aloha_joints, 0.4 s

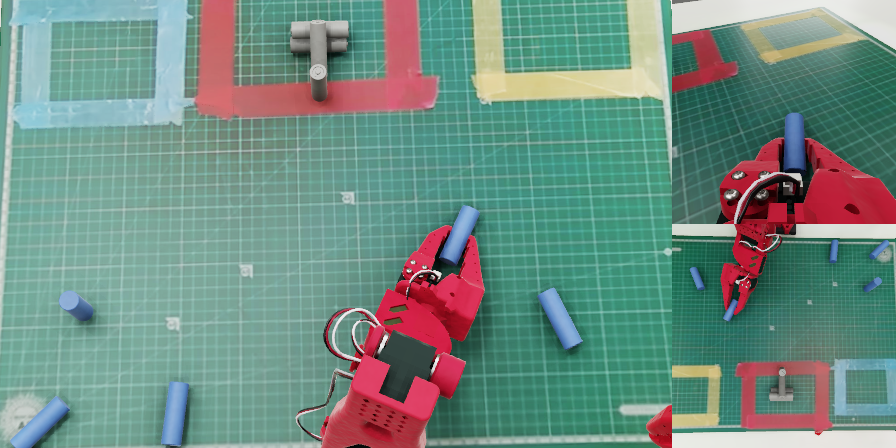R joints 23 16 73 -60 93, 213 -83 14, 80 -34 -50, -40 -92 -1, 15. Camera -10 1 871, 26 1 -96, 0 -100 -1
[0.408, 0.285, 1.280, -1.041, 1.617, 0.13]

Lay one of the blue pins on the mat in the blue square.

[0.383, 0.155, 1.310, -0.939, 1.615, 0.00]
